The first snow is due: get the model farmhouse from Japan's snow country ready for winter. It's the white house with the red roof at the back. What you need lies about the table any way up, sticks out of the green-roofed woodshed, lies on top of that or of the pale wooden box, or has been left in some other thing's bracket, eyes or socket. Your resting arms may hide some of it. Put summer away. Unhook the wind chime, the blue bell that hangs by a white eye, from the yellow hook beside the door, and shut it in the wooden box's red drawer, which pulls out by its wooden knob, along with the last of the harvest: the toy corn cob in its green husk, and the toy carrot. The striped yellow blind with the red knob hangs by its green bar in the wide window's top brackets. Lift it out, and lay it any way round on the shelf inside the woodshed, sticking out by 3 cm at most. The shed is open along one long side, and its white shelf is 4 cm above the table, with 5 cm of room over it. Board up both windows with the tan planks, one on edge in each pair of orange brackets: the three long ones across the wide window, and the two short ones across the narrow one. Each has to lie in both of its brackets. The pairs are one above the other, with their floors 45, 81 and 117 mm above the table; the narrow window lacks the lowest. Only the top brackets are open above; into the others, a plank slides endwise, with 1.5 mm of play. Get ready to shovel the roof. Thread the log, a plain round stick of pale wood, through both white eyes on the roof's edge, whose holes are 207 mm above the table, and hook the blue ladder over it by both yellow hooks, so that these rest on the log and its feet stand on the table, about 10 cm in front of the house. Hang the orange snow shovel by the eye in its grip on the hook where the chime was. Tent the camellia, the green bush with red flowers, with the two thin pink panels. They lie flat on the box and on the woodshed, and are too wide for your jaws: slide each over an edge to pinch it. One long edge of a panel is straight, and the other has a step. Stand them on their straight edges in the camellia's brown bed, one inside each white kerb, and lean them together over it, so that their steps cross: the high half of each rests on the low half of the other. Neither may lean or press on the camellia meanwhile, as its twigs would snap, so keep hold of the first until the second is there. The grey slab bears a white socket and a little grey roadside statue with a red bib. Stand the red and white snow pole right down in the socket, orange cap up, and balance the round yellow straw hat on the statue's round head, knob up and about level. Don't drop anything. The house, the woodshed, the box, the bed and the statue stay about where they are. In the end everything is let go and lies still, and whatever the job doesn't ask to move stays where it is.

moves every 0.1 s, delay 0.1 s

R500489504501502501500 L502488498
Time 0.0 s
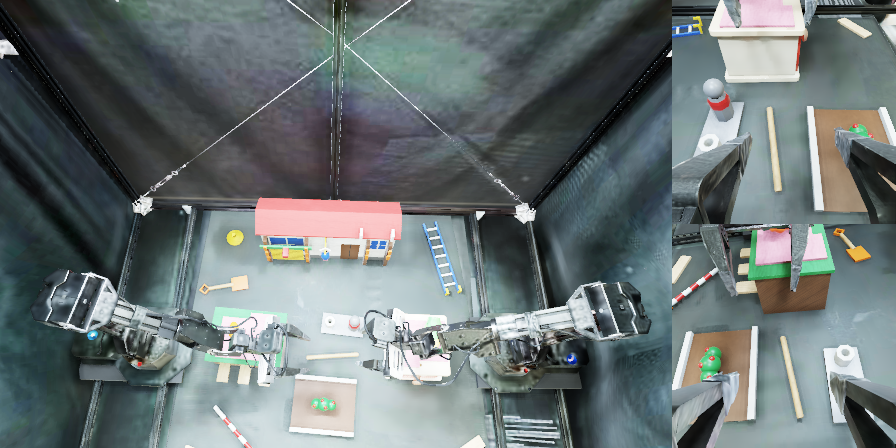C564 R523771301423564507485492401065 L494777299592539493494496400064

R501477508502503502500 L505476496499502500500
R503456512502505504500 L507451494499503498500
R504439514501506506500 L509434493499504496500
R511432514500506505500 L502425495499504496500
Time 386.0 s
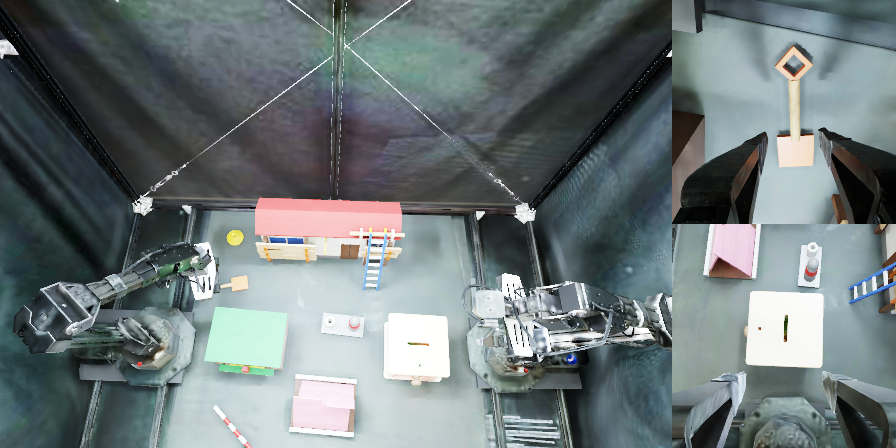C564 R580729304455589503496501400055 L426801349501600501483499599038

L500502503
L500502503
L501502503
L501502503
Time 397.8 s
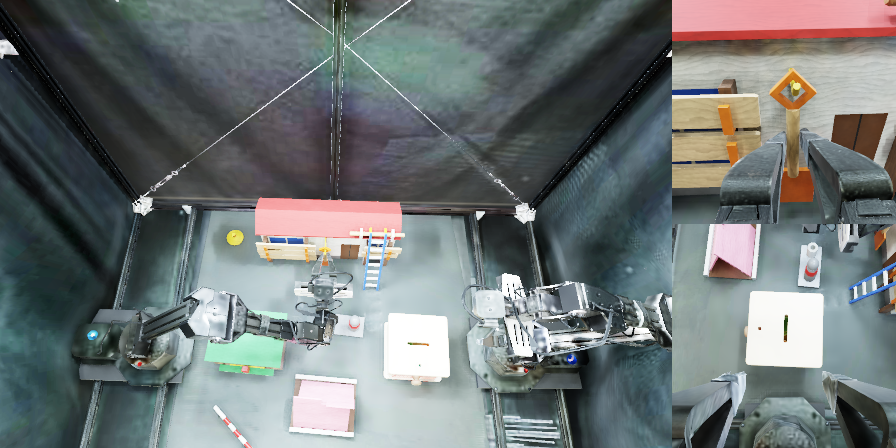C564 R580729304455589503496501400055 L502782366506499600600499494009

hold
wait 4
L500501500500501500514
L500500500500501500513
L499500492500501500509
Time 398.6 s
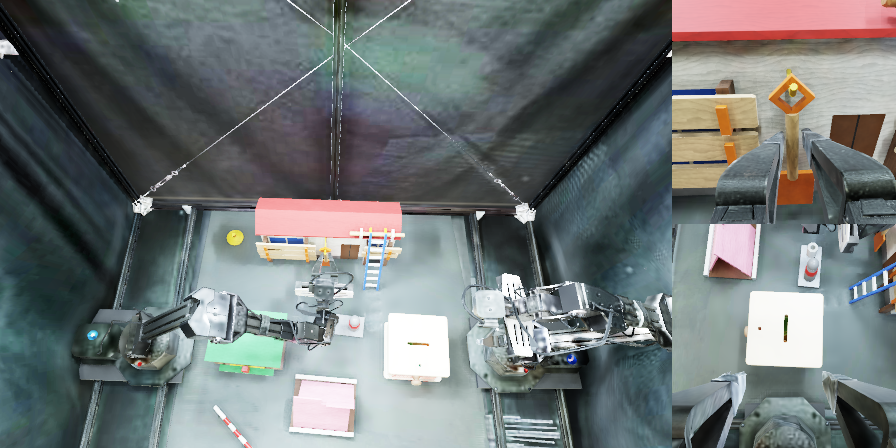C564 R580728304455589503496501400055 L503782366507499600600499493021

L497500483
L495498469498499503500
L493495458497498506500
L488487450492497516505
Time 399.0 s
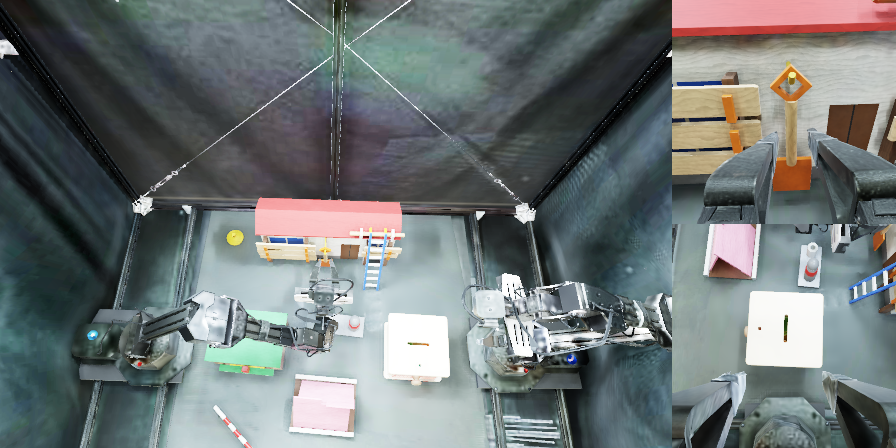C564 R580728304455589503496501400055 L502783358506501600600503494021

L483478447488495523505
L480474446485496526507
L478476446483498526505
L478479447481501526506
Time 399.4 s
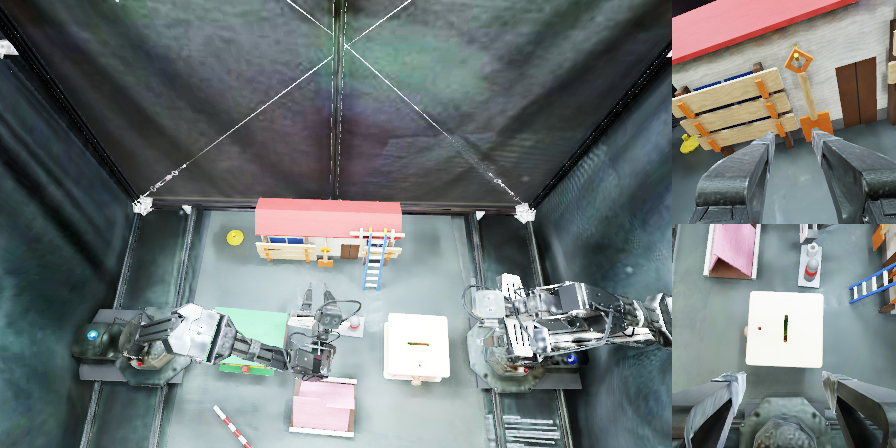C564 R580728304455589503496501400055 L496777340499517599593537495030

L478480448481503525500
L478482449481505525506
L477483450480506524500
L477485452480509524500
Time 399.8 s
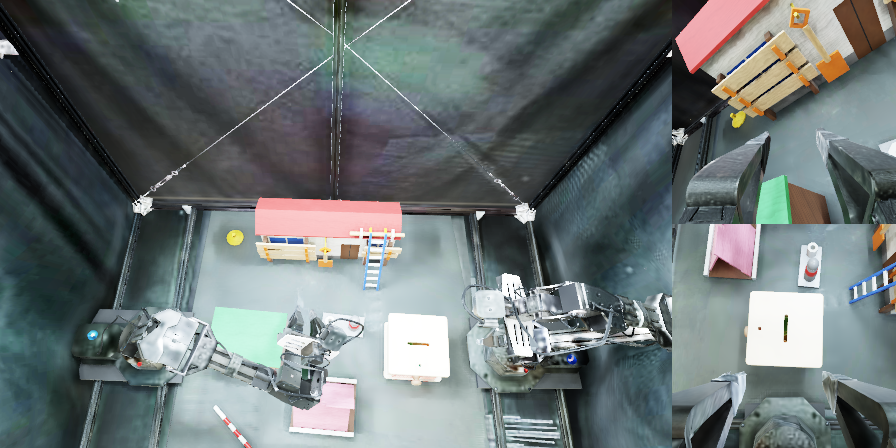C564 R580728304455589503496501400055 L489772322495537593574564479037

L477487453480511523500
L479492455480513523500
L481497456480514522500
L483504456481516521500
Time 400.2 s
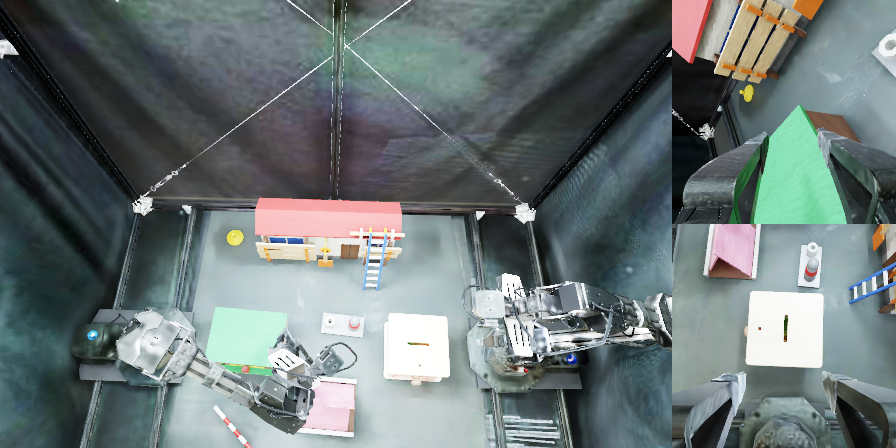C564 R580728304455589503496501400055 L481771307493555583545576453037

L484510457481516521500
L486518457481517521500
L487522457480518521500
L487526456480519520500
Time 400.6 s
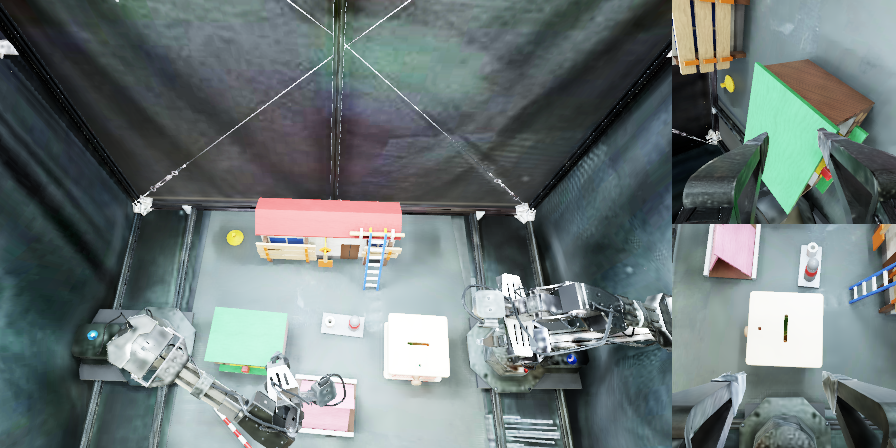C564 R580728304455589503496501400055 L476777293491570571510571431037

L486528455480519520500
L484530454481519520500
L481531454481520521500
L479529452480520520500
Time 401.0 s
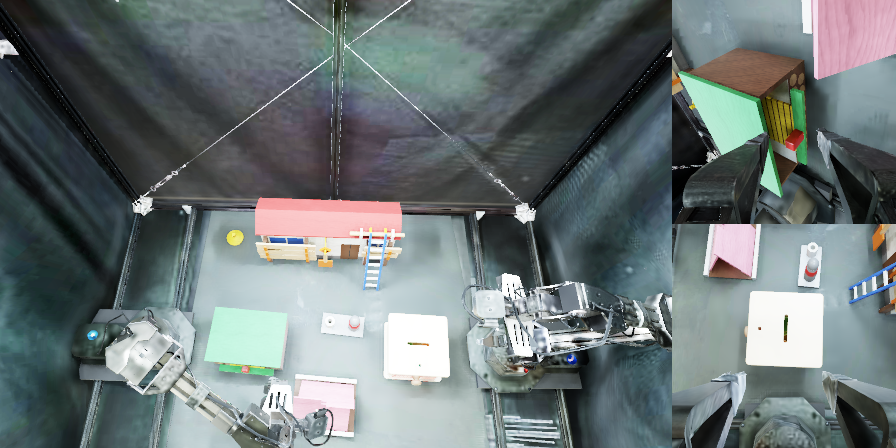C564 R580728304455589503496501400055 L471787278487582556475552418037

L477528451480520519500
L476526450479520518500
L473525450479521518500
L475522455481518515500
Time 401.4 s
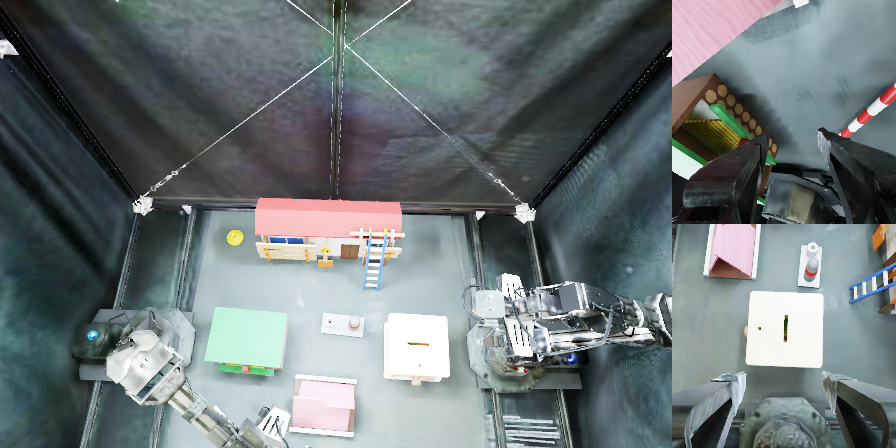C564 R580728304455589503496501400055 L463796261480590539445522420037

L476518461483515513500
L482513472488510510500
L485510479491507507500
L491506488495504504500
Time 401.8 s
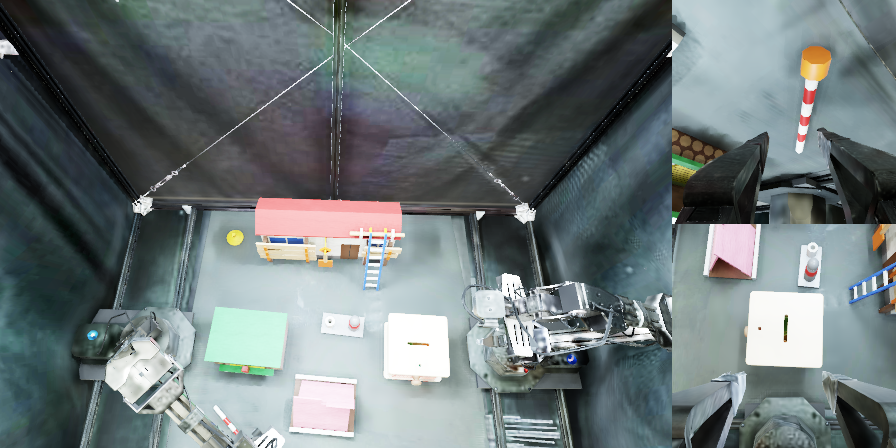C564 R580728304455589503496501400055 L457800251474592529431503427037

L494504493497502502500
L496503497
L496503498
L496503498
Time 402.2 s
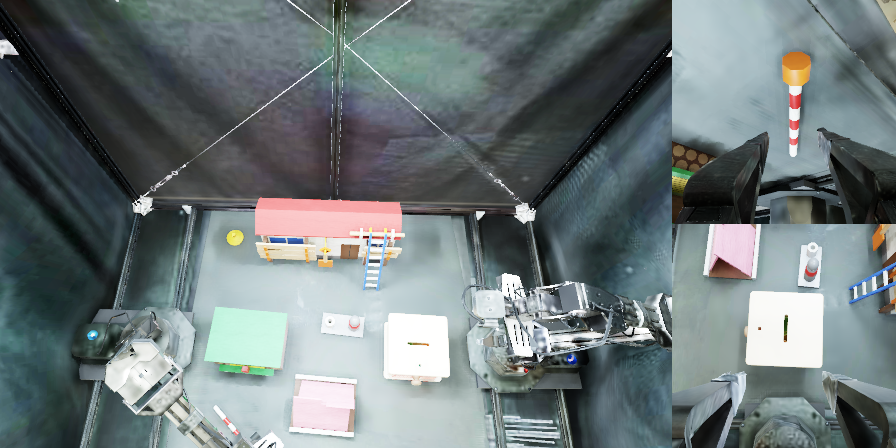C564 R580728304455589503496501400055 L456800249474593527430501429037

L496503498
L497502499
L498502500
hold
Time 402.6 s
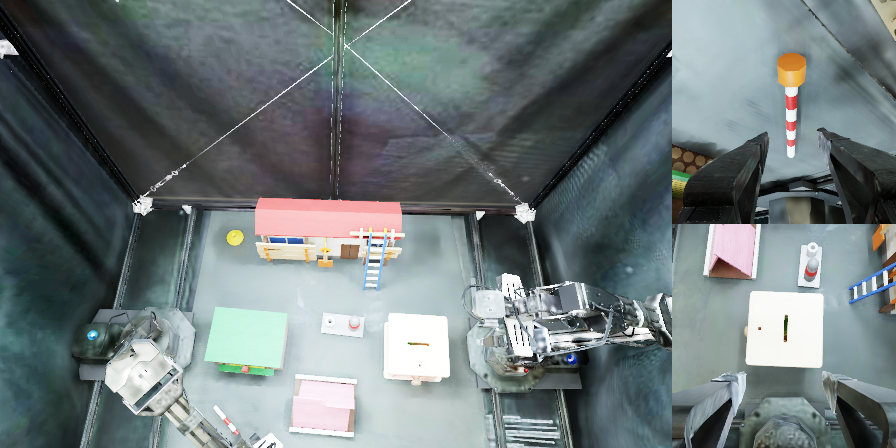C564 R580728304455589503496501400055 L456801249473592527430500429037

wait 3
L497509502
L495517505500499501500
L495520505
L495518505
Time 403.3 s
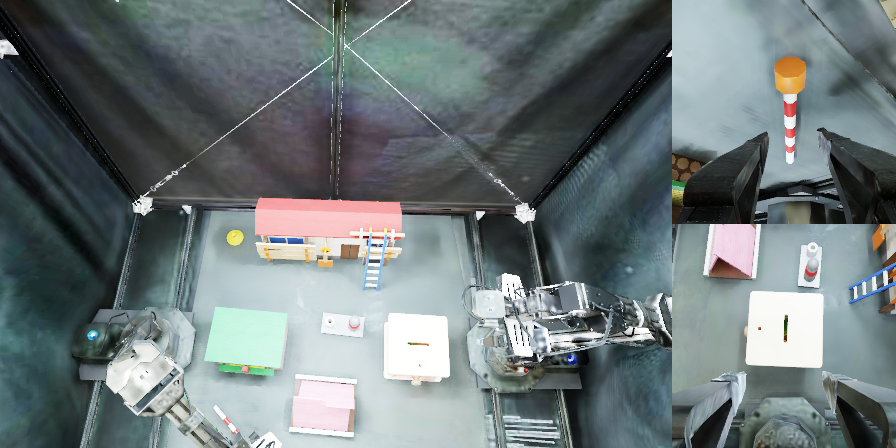C564 R580728304455589503496501400055 L454806250472592527430499429037

L497513504
L498510504
L499507502
L500506502
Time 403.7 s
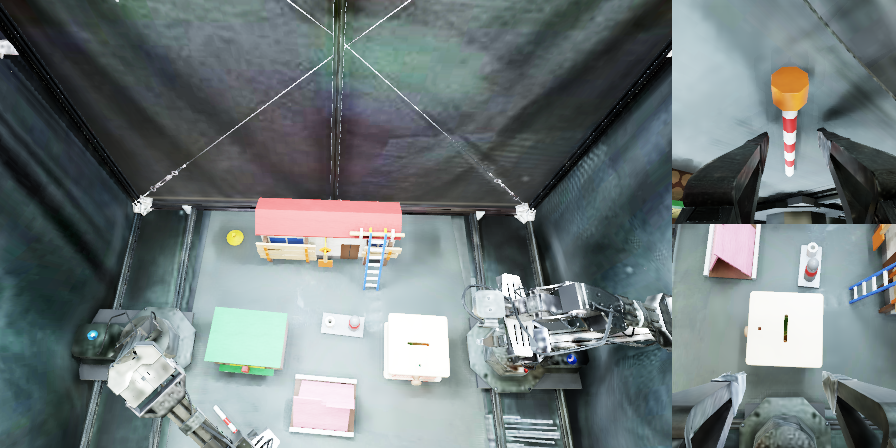C564 R580728304455589503496501400055 L453809251472592527430499428037

L501504501500500500495
L501502501500500500495
L501501501500500500490
L501500501500499500490
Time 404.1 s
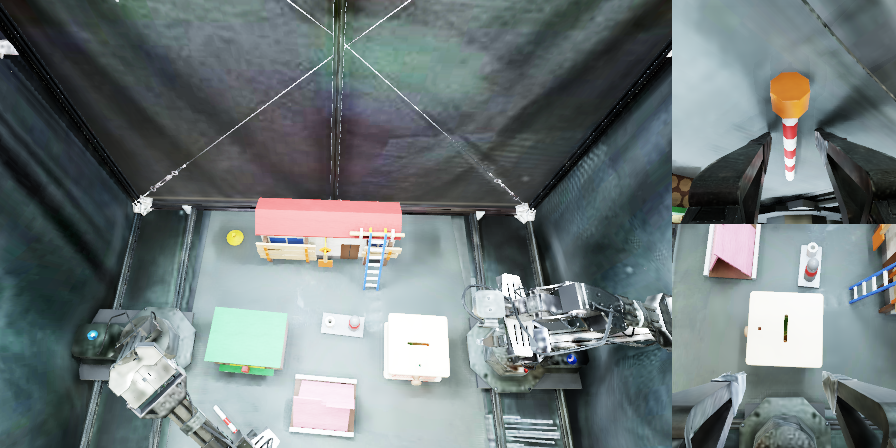C564 R580728304455589503496501400055 L453810251472592527430499429030

L501500501500499500490
L501500501500499500490
L501500501500500500490
L501500501500500500491
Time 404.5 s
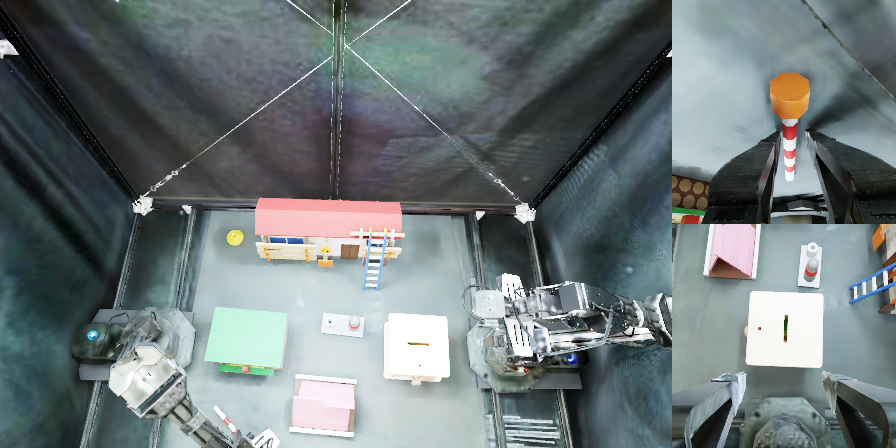C564 R580728304455589503496501400055 L453810251472592526430499429015

L501500501500500500493
L501500501500500500494
L501500501500500500495
L501500501500500500495
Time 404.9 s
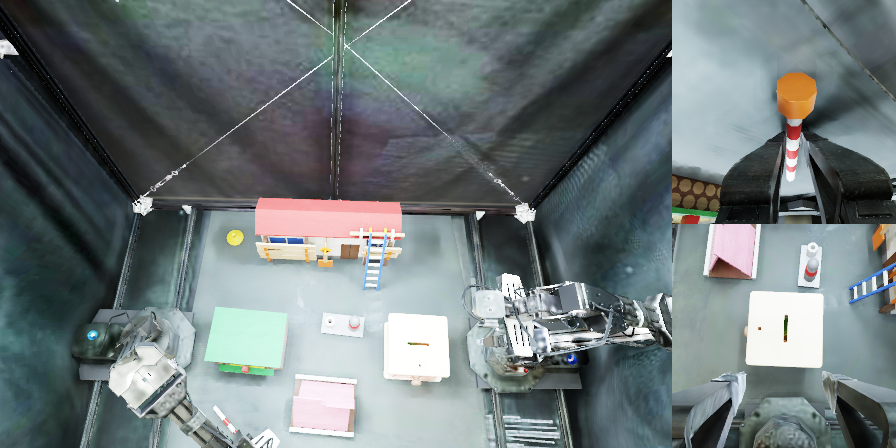C564 R580728304455589503496501400055 L453811251472592526430499429009

L501500500500499500495
L500500500500500500505
hold
hold
